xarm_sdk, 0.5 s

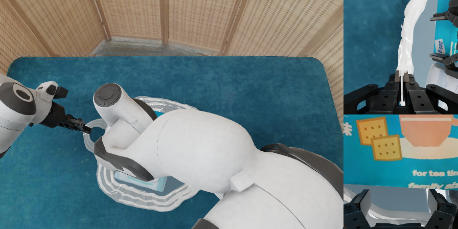R 446 155 41, -1 -1 -100, -100 10 1, 68. L 425 294 112, -7 -54 -84, -12 -83 54, 2. Camera 232 -7 856, 35 1 -94, 8 -100 2
right.set_servo_cartesian([446.2, 154.6, 40.8, 179.6, -0.4, -95.6])
right.set_gripper_position(678)
left.set_servo_cartesian([424.8, 293.8, 111.8, 147.1, -0.1, -8.1])
left.set_gripper_position(19)

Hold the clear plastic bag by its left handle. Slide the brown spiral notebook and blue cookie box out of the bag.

right.set_servo_cartesian([453.7, 156.7, 15.2, 180.0, -0.3, -95.7])
right.set_gripper_position(680)
left.set_servo_cartesian([423.4, 291.3, 109.9, 146.9, -0.2, -8.2])
left.set_gripper_position(2)
